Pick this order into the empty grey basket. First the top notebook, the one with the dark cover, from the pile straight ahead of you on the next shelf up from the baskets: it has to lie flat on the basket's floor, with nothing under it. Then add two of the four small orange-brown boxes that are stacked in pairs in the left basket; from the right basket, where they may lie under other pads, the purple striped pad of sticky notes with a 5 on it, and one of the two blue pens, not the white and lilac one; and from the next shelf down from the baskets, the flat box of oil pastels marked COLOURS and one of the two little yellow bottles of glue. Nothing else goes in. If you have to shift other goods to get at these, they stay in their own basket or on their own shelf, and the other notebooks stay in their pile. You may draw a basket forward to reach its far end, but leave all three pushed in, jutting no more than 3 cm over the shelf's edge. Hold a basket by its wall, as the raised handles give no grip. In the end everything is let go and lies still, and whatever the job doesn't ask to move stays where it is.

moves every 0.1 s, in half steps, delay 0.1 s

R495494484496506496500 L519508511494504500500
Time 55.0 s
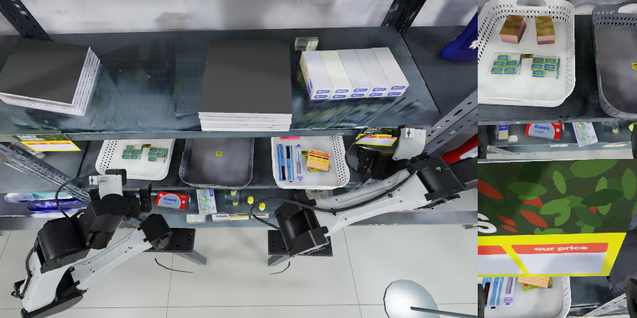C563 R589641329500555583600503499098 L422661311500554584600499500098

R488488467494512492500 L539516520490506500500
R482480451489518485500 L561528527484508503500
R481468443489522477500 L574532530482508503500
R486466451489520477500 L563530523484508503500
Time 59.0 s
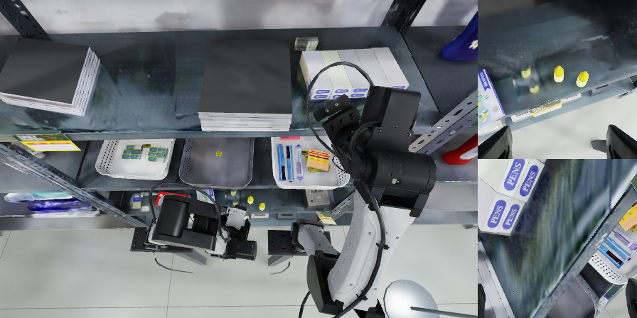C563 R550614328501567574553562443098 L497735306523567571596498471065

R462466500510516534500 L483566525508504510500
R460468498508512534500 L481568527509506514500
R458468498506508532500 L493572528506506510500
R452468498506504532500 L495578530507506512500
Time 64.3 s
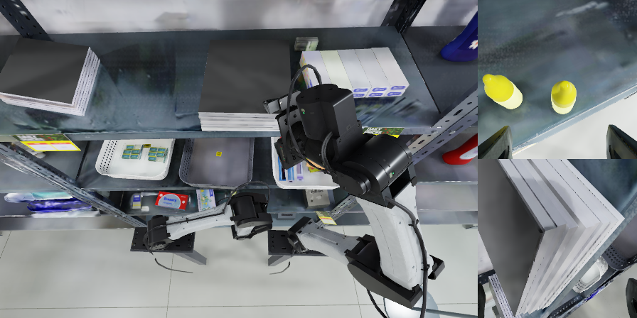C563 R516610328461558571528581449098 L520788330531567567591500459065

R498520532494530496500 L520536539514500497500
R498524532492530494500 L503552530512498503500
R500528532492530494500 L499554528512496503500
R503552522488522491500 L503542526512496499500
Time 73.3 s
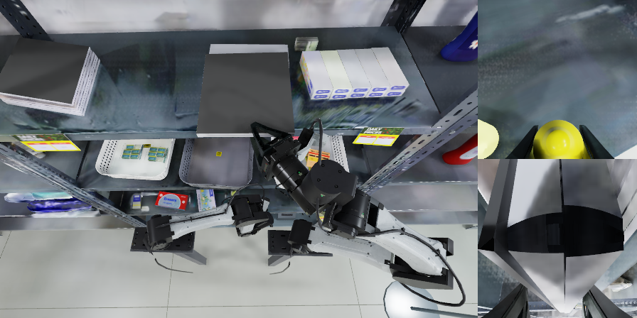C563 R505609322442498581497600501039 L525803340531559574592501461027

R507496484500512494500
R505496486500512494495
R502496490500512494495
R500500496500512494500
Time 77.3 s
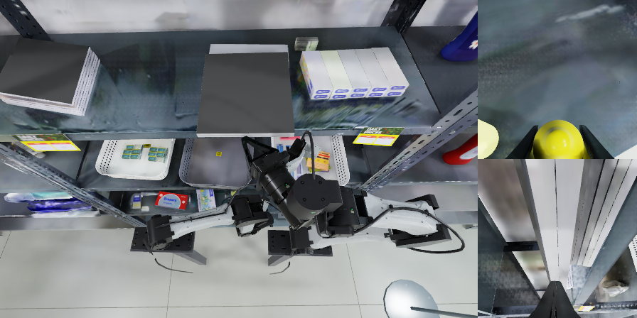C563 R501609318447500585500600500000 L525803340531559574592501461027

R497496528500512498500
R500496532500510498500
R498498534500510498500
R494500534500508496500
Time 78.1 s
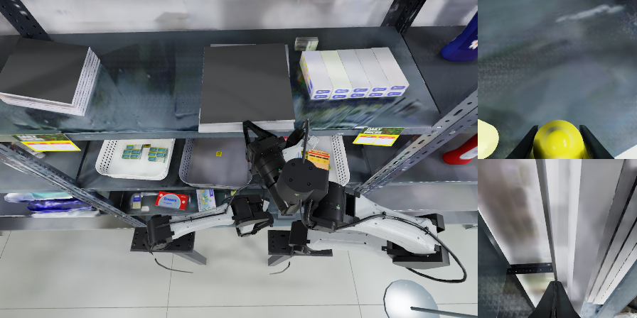C563 R502607328459498591497600501000 L525803340531559574592501461027

R485510527498502492500
R483512515498500490500
R482514509498498490500
R484516509498500490500
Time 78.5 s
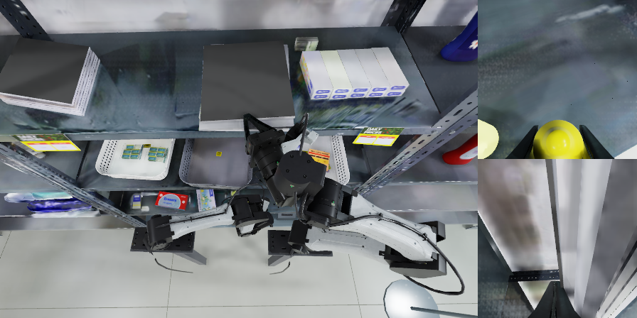C563 R502607331461497592496600501000 L525803340531559574592501461027

R490504493495498486500
R495494476493496480500
R504470468495492474500
R516442469499494474500
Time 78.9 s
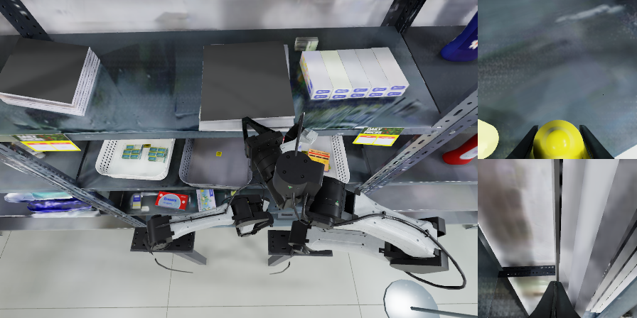C563 R501607328458504591505600498000 L525803340531559574592501461027

R525428485505496470514
R524432499506498462509
R519448515508498452512
R509456526508496450506
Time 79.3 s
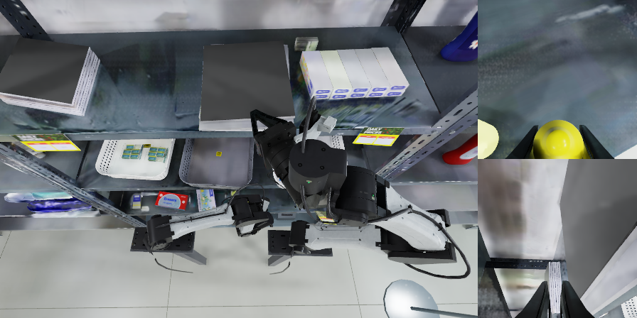C563 R506596325458510590521598499011 L525803340531559574592501461027

R506466532509492445513
R502472536507488444509
R500480540507486442512
R498482544507484442509
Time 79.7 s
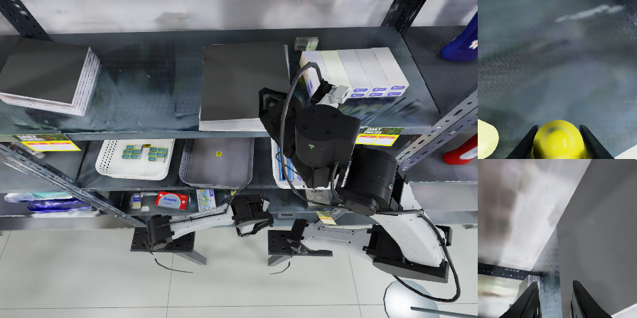C563 R511590332464517592545589501026 L525803340531559574592501461027

R498488548505482442512
R501490552505480442509
R501496556503478442508
R503500558503476440500
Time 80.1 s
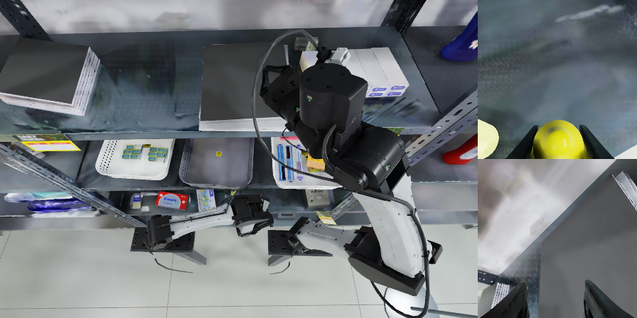C563 R514587340470523592564576502040 L525803340531559574592501461027

R507504560503476442500
R509510564503476442500
R513518565501474444500
R517522567499474444500
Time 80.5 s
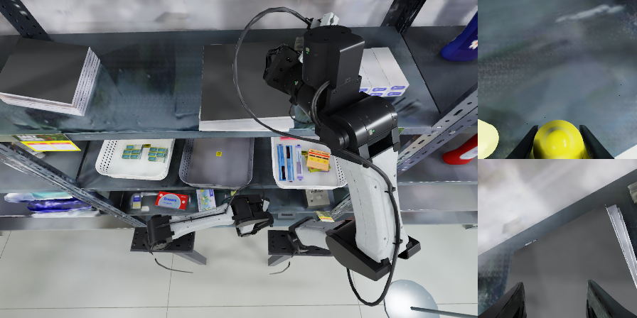C563 R518588354474532591585552506043 L525803340531559574592501461027

R506518546498476458500
R504528546496476462500
R510532546496478464500
R512530541496482468500
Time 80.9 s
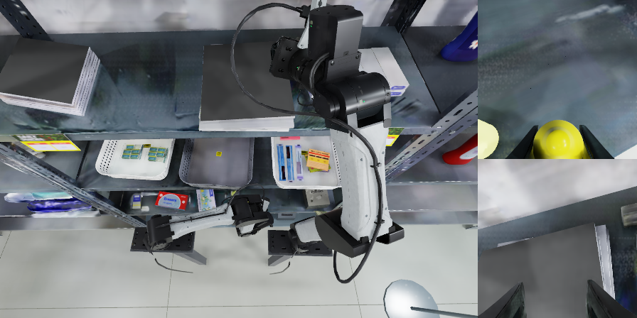C563 R522591363475539589594533512043 L525803340531559574592501461027

R508534538495484472500
R506530532495484476500
R507528528495488480500
R507528524493488482500
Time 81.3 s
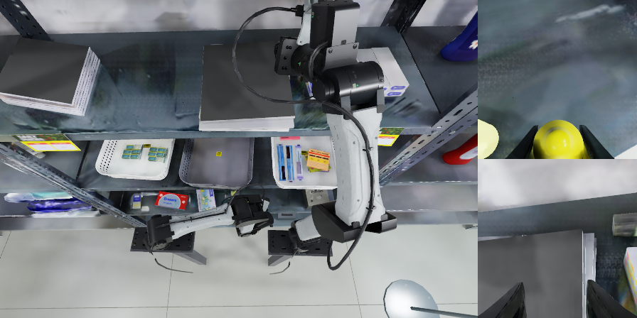C563 R524596370476544586596521516043 L525803340531559574592501461027

R505522518493490488500
R503520514496492490500
R503516512496494492500
R503518514496494492500
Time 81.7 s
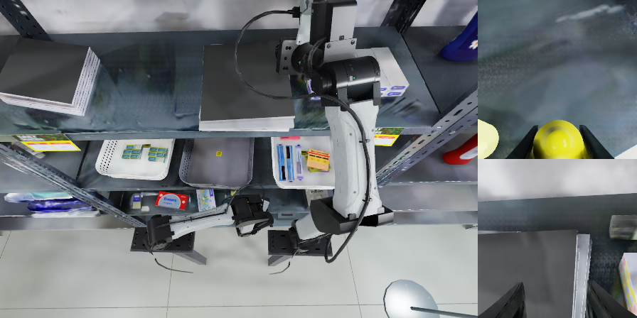C563 R525599372476547585597515519043 L525803340531559574592501461027

R505522516494494492500
R505526518494494492500
R503524516494496494500
R501520512494496496500
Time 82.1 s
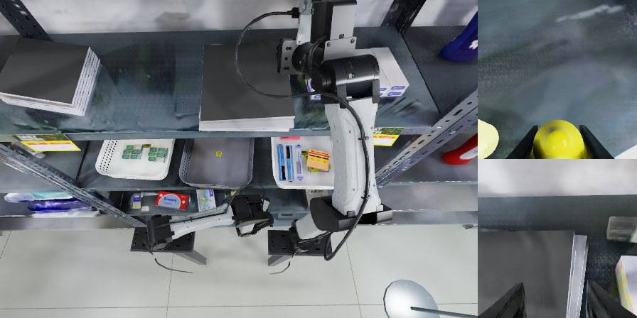C563 R526600374477548584597512520043 L525803340531559574592501461027

R500518510494496496500
R500518510494496498500
R500516510494498498500
R500516508494498498500
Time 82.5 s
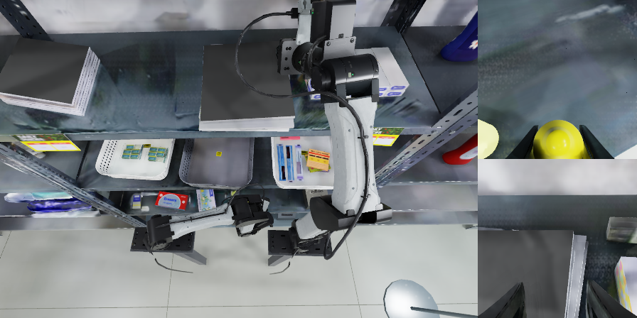C563 R526600374477549584597511521043 L525803340531559574592501461027

R500516508494498498500
R500514508
R500514506
R500514506
R500512506
R500512506
R500512506
R500512506
R500512504
R500508504
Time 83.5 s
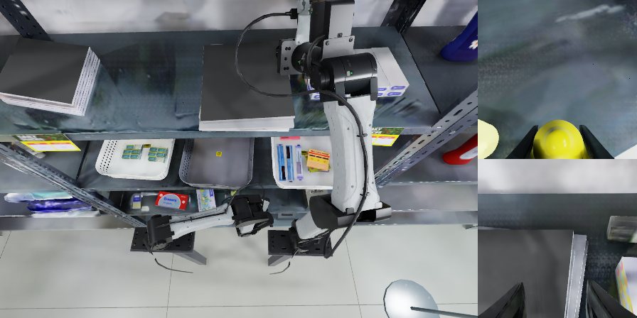C563 R526601375477550583597511521043 L525803340531559574592501461027

hold
hold
hold
hold
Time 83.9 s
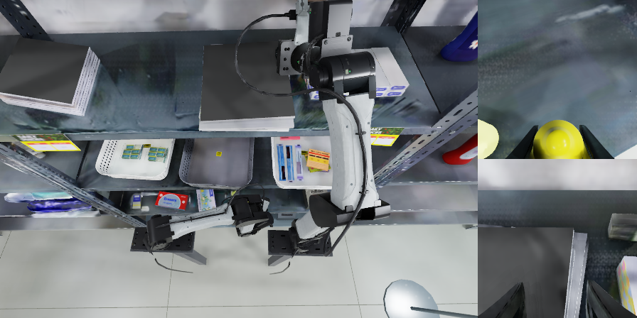C563 R526602375477551583597511521043 L525803340531559574592501461027

hold
hold
hold
R497506518500494500500
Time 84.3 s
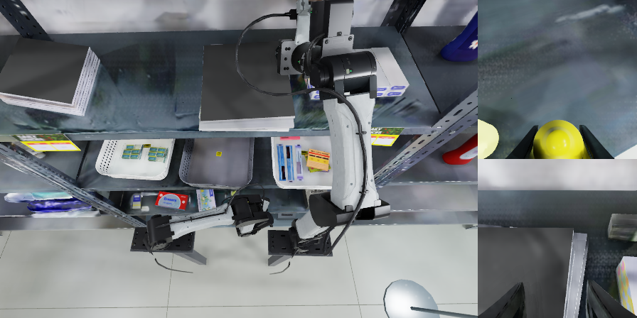C563 R526602375476551583597511521043 L525803340531559574592501461027

R494512536498488500500
R492520542498486500500
R488524539498486500500
R489526523498490498500
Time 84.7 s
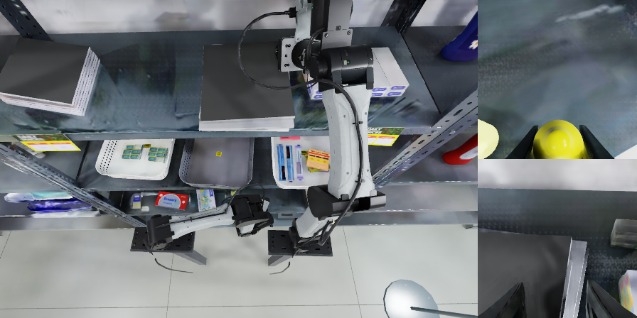C563 R526605380473553581596511525043 L525803340531559574592501461027

R491538514496494498500
R495544510492498498500
R498536504492498498500
R500532496490500496500
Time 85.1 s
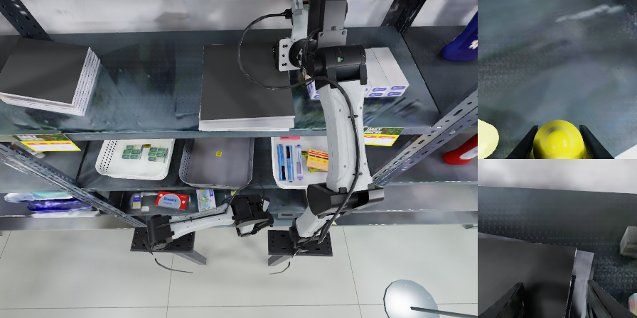C563 R525608384471552580595511528044 L525803340531559574592501461027

R500534496488500497500
R492534492490500496500
R483534489490500496500
R479534483490500496500
R475534475488500497500
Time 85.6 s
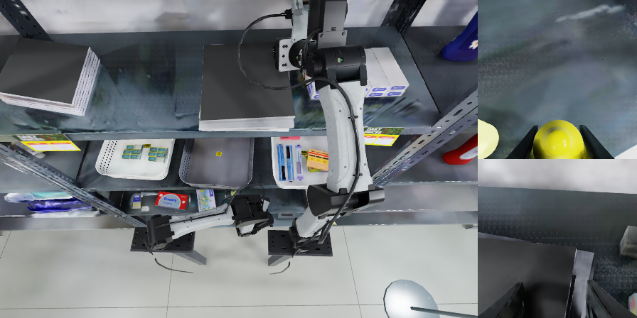C563 R525608383471552580596511527044 L525803340531559574592501461027

R471534471488500497500
R472534467488500499500
R472534465488500499500
R474534465488500499500
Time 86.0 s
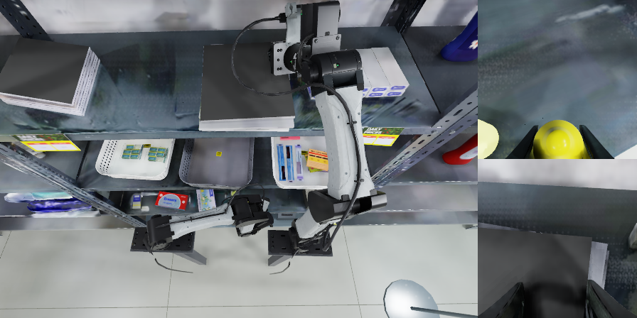C563 R522607380472552581596509527044 L525803340531559574592501461027

R475534473488498499500
R475534473488498499500
R475534473488498501500
R473534471488496501500
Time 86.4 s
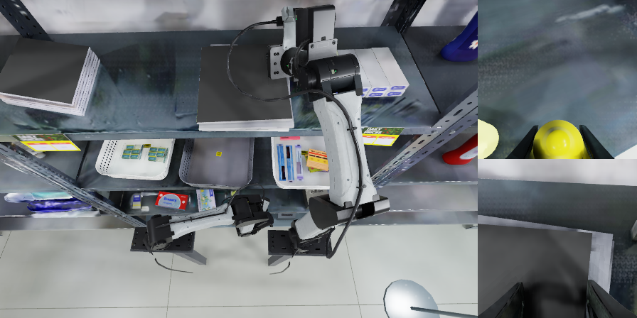C563 R520607377474552581596508526044 L525803340531559574592501461027

R475534477488496501500
R475534477486496501500
R475534475488496501500
R473534473488494501500
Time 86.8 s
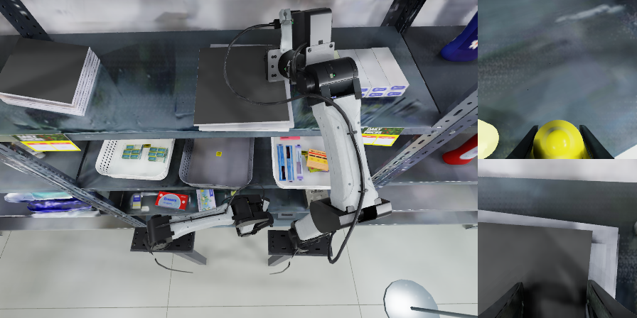C563 R519607375474552581596508525044 L525803340531559574592501461027

R473534473488494501500
R477534479488494499500
R479534483488494499500
R481534487486494501500
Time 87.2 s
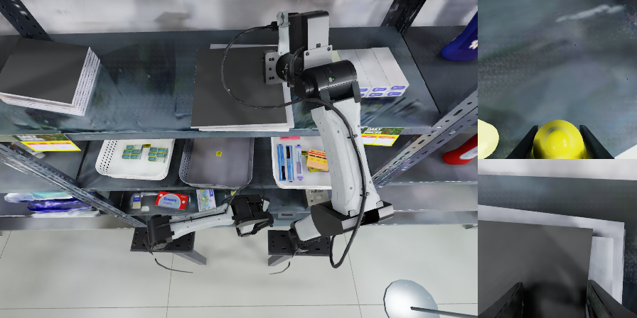C563 R518607374474552581596508526044 L525803340531559574592501461027

R481534487486494501500
R481534487488494501500
R481532487488494501500
R481534485486494501500
R481534487486494501500
R481534487488494501500
R481532487488494501500
R481534487486494501500
R481534487488494501500
R481532487488494501500
R481536487486494501500
R481534485488494501500
R481534487488494501500
R481534487486494501500
R475548477482494497500
R468562470478494495500
R464556462480494495500
R462552458482494497500
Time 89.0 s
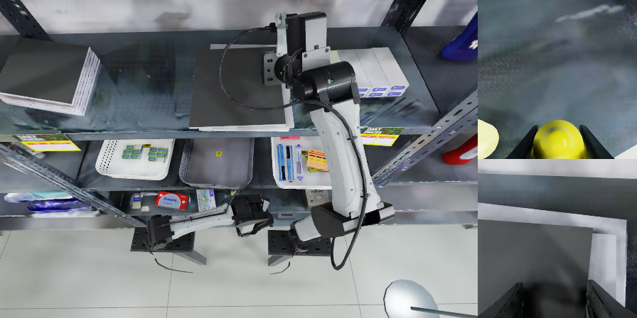C563 R517607372475552582597508525044 L525803340531559574592501461027

R462550460482494497500
R464548460484494499500
R466544460484494499500
R466542458486494499500
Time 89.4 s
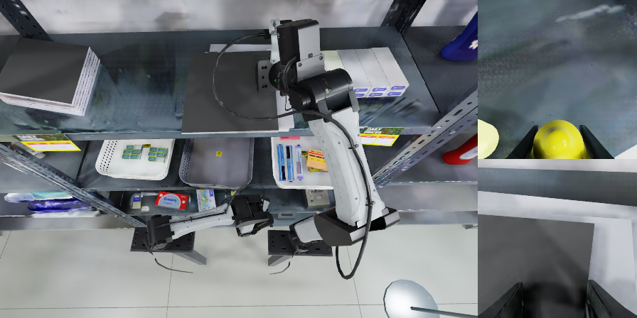C563 R514607367474552581596508525044 L525803340531559574592501461027

R464540460486494497500
R468538460488496497500
R474538469488496499500
R479536471488496499500
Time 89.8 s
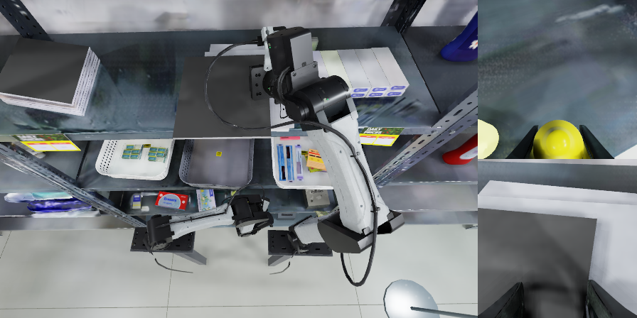C563 R510607362473552581596508527044 L525803340531559574592501461027

R479536471488496497500
R477534471488496497500
R479534475488496497500
R481534477488496499500
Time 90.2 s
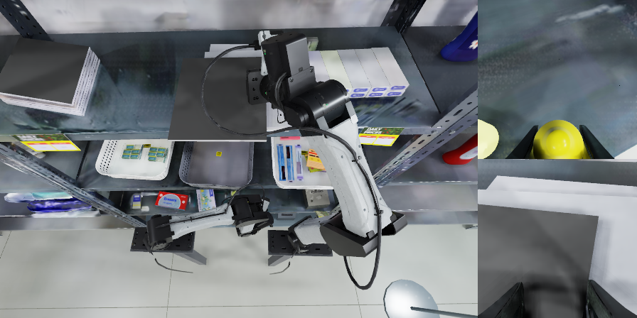C563 R509607359474552581596508526044 L525803340531559574592501461027

R481532475490496498500
R479530471490494498500
R479530473490494498500
R483530479490496498500
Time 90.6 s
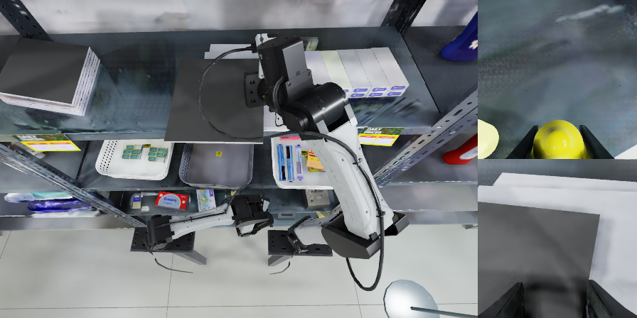C563 R507607357473552581596508526044 L525803340531559574592501461027

R485530483490496498500
R487530485490496498500
R487530487490496498500
R487530487490496496500
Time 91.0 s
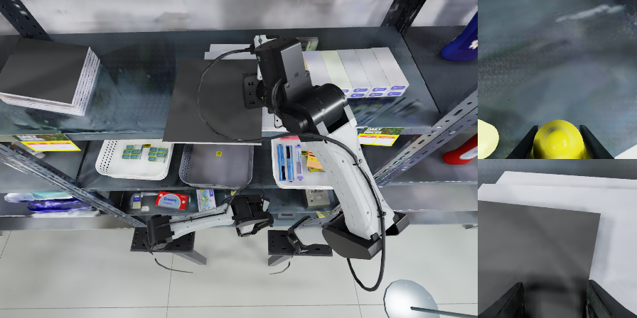C563 R507607357474552581596508526044 L525803340531559574592501461027

R487530487490496496500
R487530487490496498500
R487528487490496498500
R487530487490494498500
R487530487490494496500
R491512484494496500500
R495492484500496506500
R497480484500496506500
